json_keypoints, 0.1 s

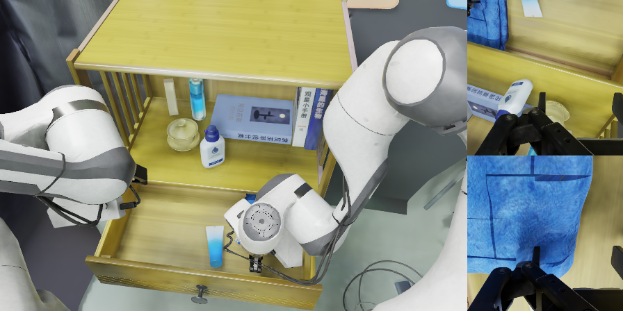R 325 -42 72, 33 1 -94, -94 -2 -33, 75. L 319 250 322, 47 -23 -85, -8 95 -30, 70. Camera -127 -38 960, 65 8 -75, 13 -99 0
{"right": {"points": [285.8, -43.6, 185.2, 369.9, -41.3, 87.4, 280.6, -43.2, 56.4]}, "left": {"points": [262.0, 277.3, 424.6, 315.2, 293.1, 309.1, 322.3, 207.4, 335.8]}}

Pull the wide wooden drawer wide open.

{"right": {"points": [285.0, -45.0, 189.7, 369.5, -43.1, 92.4, 280.6, -44.8, 60.9]}, "left": {"points": [264.7, 312.7, 448.8, 325.9, 331.7, 337.9, 333.4, 246.1, 363.6]}}
